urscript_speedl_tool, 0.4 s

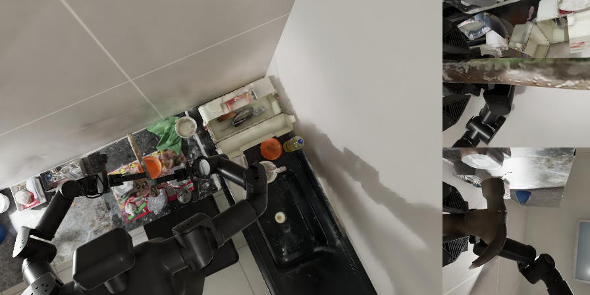R -315 1263 17, -97 -1 -26, 3 -100 -8, 29. L -341 1254 52, 99 2 17, 4 -100 -8, 54. Camera 1490, 0 99 14, 100 0 0

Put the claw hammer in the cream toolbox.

speedl(in_tool([-0.023, 0.001, -0.102, 0.06, -0.05, 0.06]), a=5) # right
rq_move(255) # right
speedl(in_tool([0.000, 0.000, 0.000, 0.00, 0.00, 0.00]), a=5) # left
rq_move(119) # left
